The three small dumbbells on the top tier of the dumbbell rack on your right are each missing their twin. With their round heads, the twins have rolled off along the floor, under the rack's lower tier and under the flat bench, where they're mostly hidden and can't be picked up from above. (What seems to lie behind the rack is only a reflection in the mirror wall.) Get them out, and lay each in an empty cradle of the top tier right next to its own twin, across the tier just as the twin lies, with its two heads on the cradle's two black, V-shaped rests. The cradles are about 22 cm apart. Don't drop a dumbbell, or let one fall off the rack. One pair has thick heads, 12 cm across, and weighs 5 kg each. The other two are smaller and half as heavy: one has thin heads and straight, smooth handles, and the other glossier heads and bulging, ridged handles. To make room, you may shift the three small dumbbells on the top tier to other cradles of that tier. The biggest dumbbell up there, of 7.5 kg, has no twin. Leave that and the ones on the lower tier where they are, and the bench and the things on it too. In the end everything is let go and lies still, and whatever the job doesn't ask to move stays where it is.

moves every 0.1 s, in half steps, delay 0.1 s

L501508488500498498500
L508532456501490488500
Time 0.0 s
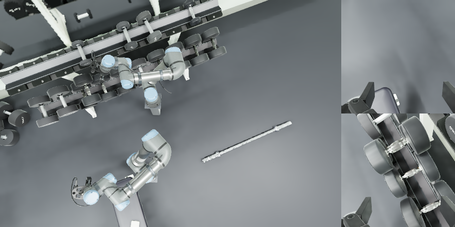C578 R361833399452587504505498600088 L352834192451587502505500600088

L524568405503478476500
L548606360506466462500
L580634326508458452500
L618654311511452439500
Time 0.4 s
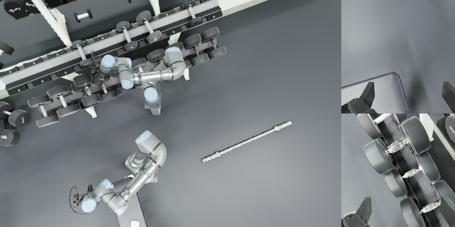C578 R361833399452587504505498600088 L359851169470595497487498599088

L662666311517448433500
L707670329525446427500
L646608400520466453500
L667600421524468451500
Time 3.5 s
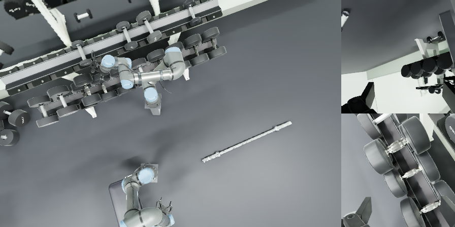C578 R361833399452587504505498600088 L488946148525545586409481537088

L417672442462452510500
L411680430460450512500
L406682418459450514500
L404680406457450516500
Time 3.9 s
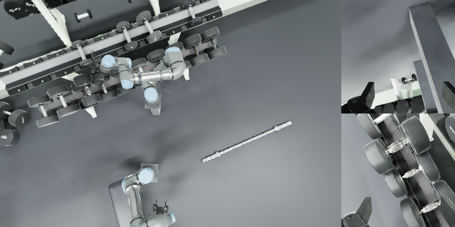C578 R361833399452587504505498600088 L472979136496566575403481511088

L403674398455450520500
L405662392455452522500
L407648390455454524500
L409632390457458524500
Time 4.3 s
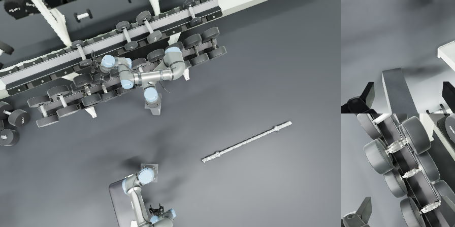C578 R361833399452587504505498600088 L454999116466582547406468489088

L413614396457460526500
L420594403459464526500
L426574413459468526500
L433556423463472526500
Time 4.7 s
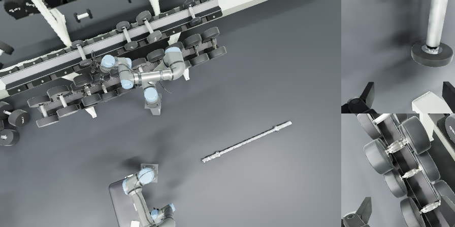C578 R361833399452587504505498600088 L439999098445583514417448479088

L439542435467476523500
L450530446471480521500
L456518460475484519500
L467510471479488515500
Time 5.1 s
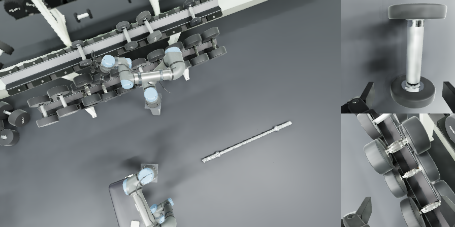C578 R361833399452587504505498600088 L429999087434574490428433481088

L475506481484490511500
L485504489490494506500
L494502496
hold
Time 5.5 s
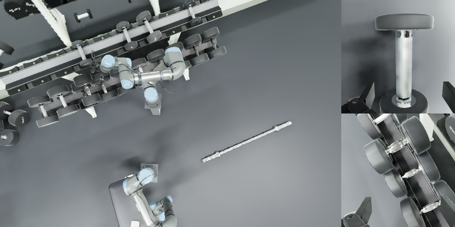C578 R361833399452587504505498600088 L425999084431569481433428483088

hold
hold
hold
L492508498500500500470
L484518497500500500470
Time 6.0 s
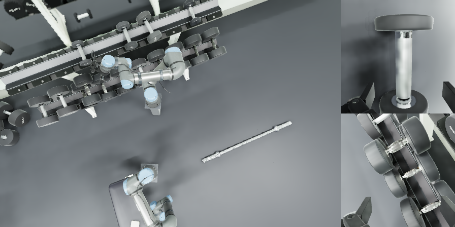C578 R361833399452587504505498600088 L426999084431570481433428483087

L476524495500500500471
L476524495500500500488
L476522493
L478522493
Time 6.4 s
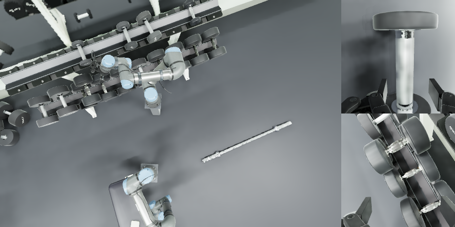C578 R361833399452587504505498600088 L421999083431570481433428483058

L478522495
L476524495
L484516497
L484516495500502500494
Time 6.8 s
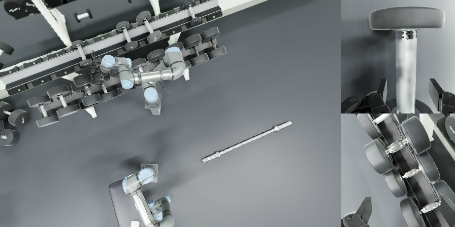C578 R361833399452587504505498600088 L418999082431570481433428483058

L484516495500502500494
L476522493502500500494
L476522495
L476522493
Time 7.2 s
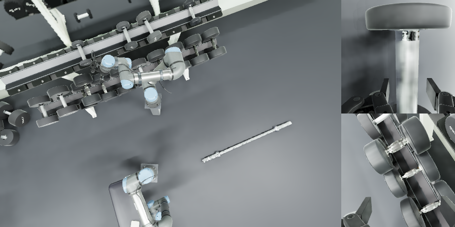C578 R361833399452587504505498600088 L414999081431570482433428482052

L476522495
L476522493
L484514497
L486516497500500500494
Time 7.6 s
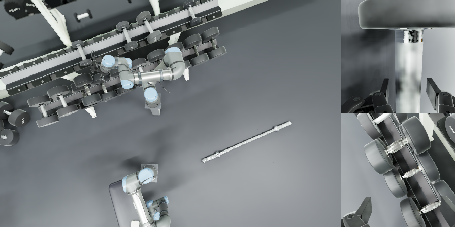C578 R361833399452587504505498600088 L410999080431570482433428482052

L484518497500500500494
L486516497500500500485
L492504498500502500491
L498496500498500500480
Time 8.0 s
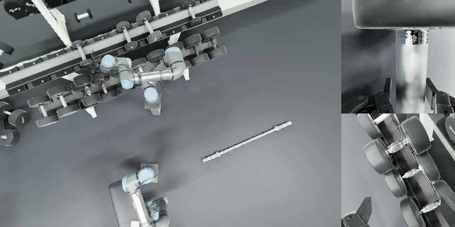C578 R361833399452587504505498600088 L409999080431570482433428482037

L500494498500500500489
L500494498500500500463
L500494498500500502467
L500492496498500500467
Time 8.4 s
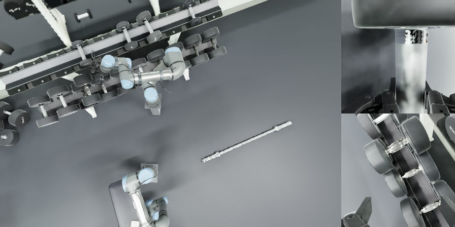C578 R361833399452587504505498600088 L408999081431570482432429482033

L500490494498500500467
L500482494
L500476492
L510470498
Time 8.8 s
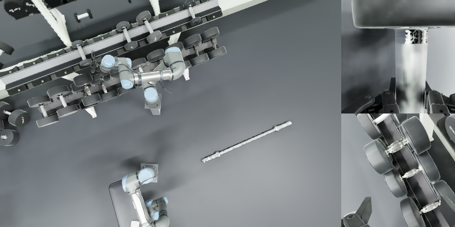C578 R361833399452587504505498600088 L408999081431570482432429482033

L520468501
L538458510
L549450514
L565438525496498500490
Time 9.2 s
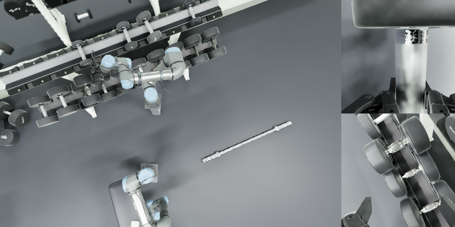C578 R361833399452587504505498600088 L414999084431570482432429482033

L574432533494498500490
L586426544494496498490
L590424548494496498490
L592422552494496498490
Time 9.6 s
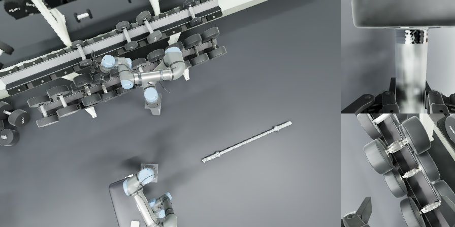C578 R361833399452587504505498600088 L428999092432570479432429483033

L592422554494498498490
L591422556494498498490
L593424558494496496490
L591426560492496496490
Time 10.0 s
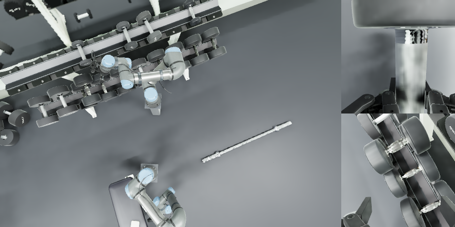C578 R361833399452587504505498600088 L445999103433570476432429484033

L593426562494496496490
L591426562494496498490
L593426562494496498490
L585434558494496498490
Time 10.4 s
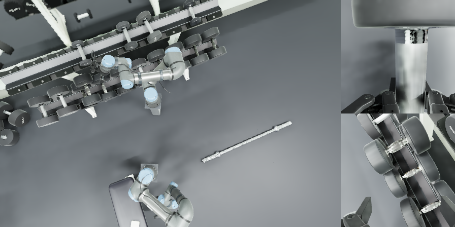C578 R361833399452587504505498600088 L462999115435570471431429485033

L578438553494496496490
L560452541496496498490
L550460534
L525478519
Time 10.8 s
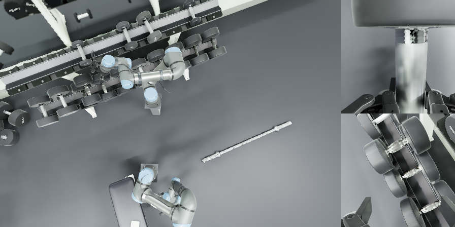C578 R361833399452587504505498600088 L474997123436570468430430486033

L510488508
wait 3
L508504502498498498490
L527518511500496494490
L557540526501494486490
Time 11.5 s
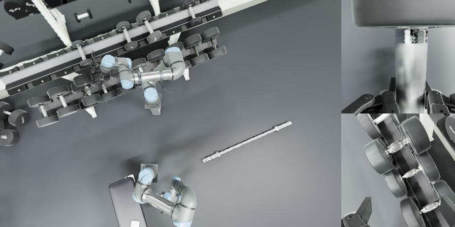C578 R361833399452587504505498600088 L477996124437571467429431485033

L586562542507490480490
L613580561509486474490
L628592582515480469490
L639600604518478465490
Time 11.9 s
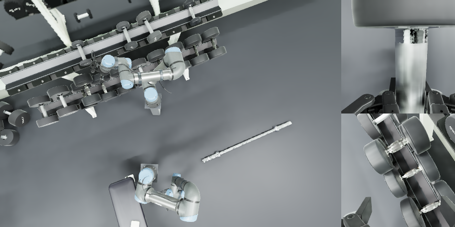C578 R361833399452587504505498600088 L495999135452581467421443476033

L640604626522474463490
L637604646524472463490
L623600665528470463490
L608592675532468465490
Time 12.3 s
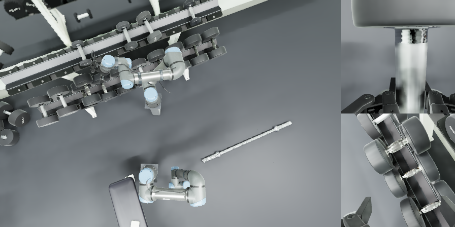C578 R361833399452587504505498600088 L520999160478594474417468455033

L586582682535466466490
L562568681535466470490
L540556676535466474490
L521544661533468479490
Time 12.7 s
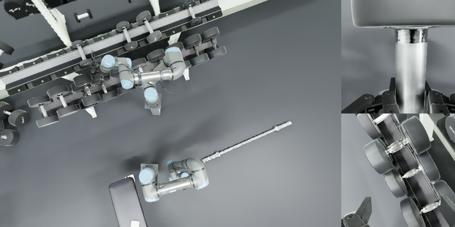C578 R361833399452587504505498600088 L533999193501600493425496434033

L506534642531472483490
L497524614525476487490
L494514586520482491490
L494506554512488493490
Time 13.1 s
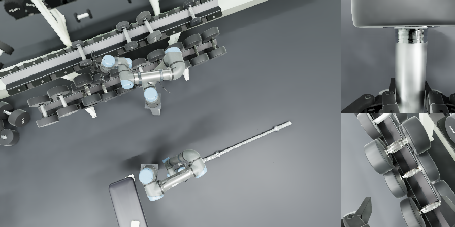C578 R361833399452587504505498600088 L534999214510599511437514423033

L497502526506494498490
L500500508
L502500504
L504498504
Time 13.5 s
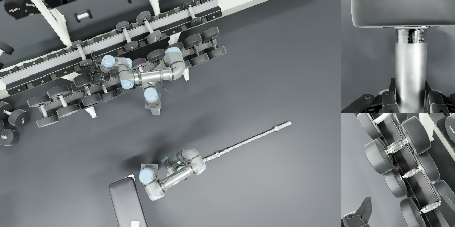C578 R361833399452587504505498600088 L533999217510599513439516422033

L504498506
L504498506
L504498506
L504498506
L504498506
L502498504
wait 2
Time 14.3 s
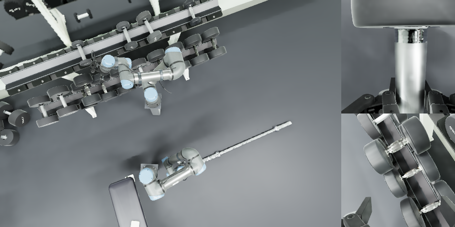C578 R361833399452587504505498600088 L533999218510599513439517422033

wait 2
L500506500
L500512500
L500522500
L498530498
L496526498
